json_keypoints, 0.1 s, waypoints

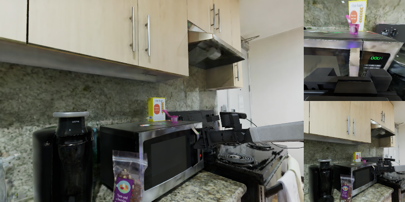R 519 -341 176, 95 -27 -17, -28 -96 1, 31. Camera 368 432 378, 47 -88 5, -88 -47 -2
{"arm": {"points": [405.6, -308.0, 196.6, 526.2, -316.3, 175.9, 512.1, -365.4, 176.2]}}

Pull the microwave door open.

{"arm": {"points": [412.8, -308.0, 191.2, 528.4, -332.3, 167.9, 522.7, -351.4, 167.8]}}
